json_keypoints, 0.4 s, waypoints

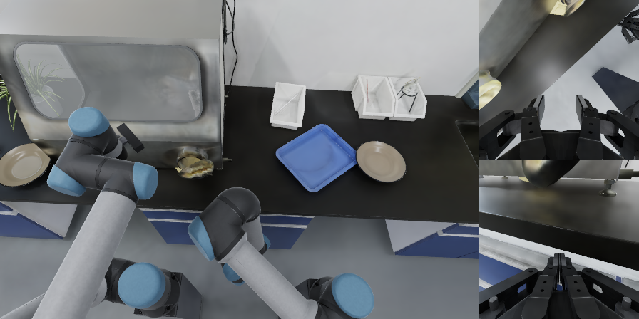R 329 155 -54, 87 41 -26, 43 -91 0, 1. L 318 404 305, 10 6 -99, -69 -71 -12, 40. Camera -98 38 1069, 53 0 -85, 4 -100 2
{"right": {"points": [224.2, 105.5, -22.5, 324.5, 164.3, -53.9, 333.5, 145.2, -53.8]}, "left": {"points": [305.3, 396.9, 423.9, 297.1, 382.7, 301.3, 338.5, 425.4, 308.2]}}

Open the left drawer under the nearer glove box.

{"right": {"points": [233.6, 105.3, -29.9, 334.2, 163.7, -61.1, 342.8, 145.5, -61.0]}, "left": {"points": [277.1, 514.2, 388.2, 279.2, 513.1, 264.5, 322.1, 552.4, 279.5]}}
